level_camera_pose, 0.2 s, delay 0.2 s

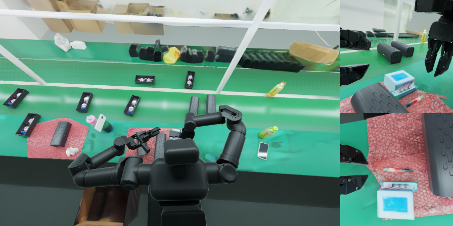R 116 1128 313, 0 100 0, 17 0 99, 23. L -98 1063 393, 76 36 54, -20 92 -34, 31. Camera 1244, 0 89 46, 100 0 0
R529782328500600500517500599023 L475766348576536554480592466031

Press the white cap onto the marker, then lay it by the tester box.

done
